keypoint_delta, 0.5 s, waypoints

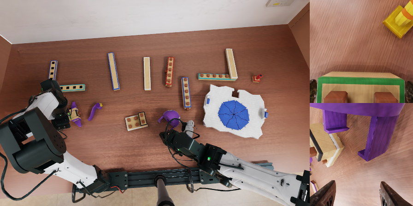R 44 730 93, -58 71 39, 58 70 -41, 46. L -454 769 175, -45 87 -19, -39 0 92, 87. Camera 786, 0 95 32, 100 0 0

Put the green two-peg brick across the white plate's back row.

R500500500497496502502503498 L501501501497500504497497494
